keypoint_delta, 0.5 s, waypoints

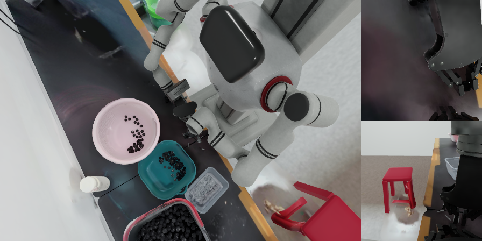R 57 1011 254, 56 51 -66, -76 0 -65, 15. L 52 1031 197, -2 100 5, 94 0 33, 8. Camera 1046, 0 97 25, 100 0 0

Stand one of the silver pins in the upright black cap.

R500500500495500496505500504 L500509501495499499504499502
